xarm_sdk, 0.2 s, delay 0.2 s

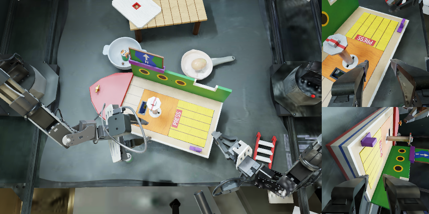R -180 -152 95, 64 68 -37, 22 30 93, 23. L -169 57 126, 17 -84 -51, -98 -20 0, 35. Camera -313 20 825, 30 -1 -95, 0 -100 1
right.set_servo_cartesian([-179.9, -151.9, 94.6, 111.7, 2.2, 137.5])
right.set_gripper_position(312)
left.set_servo_cartesian([-168.6, 56.9, 126.0, -179.7, -59.6, -78.9])
left.set_gripper_position(477)

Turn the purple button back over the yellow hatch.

right.set_servo_cartesian([-183.7, -142.4, 125.7, 124.7, -9.3, 126.1])
right.set_gripper_position(376)
left.set_servo_cartesian([-124.5, 96.1, 159.6, -180.7, -64.6, -88.1])
left.set_gripper_position(470)
